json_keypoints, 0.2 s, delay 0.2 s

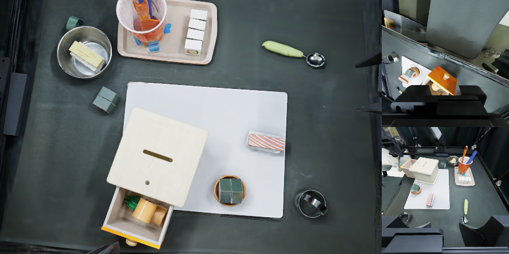R 39 -273 178, 0 76 -65, 100 0 0, 74. L -263 137 143, 10 -29 -95, -31 90 -31, 19. Camera -118 4 705, 13 2 -99, 7 -100 -1
{"right": {"points": [39.3, -364.7, 255.9, -8.0, -273.6, 178.0, 85.7, -273.2, 178.0]}, "left": {"points": [-275.3, 171.8, 257.7, -269.0, 154.8, 137.5, -256.8, 119.9, 149.3]}}

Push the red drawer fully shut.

{"right": {"points": [39.2, -364.7, 255.9, -8.2, -273.6, 178.1, 85.5, -273.2, 178.0]}, "left": {"points": [-313.2, 205.5, 206.6, -305.9, 158.5, 95.6, -311.4, 134.8, 108.7]}}
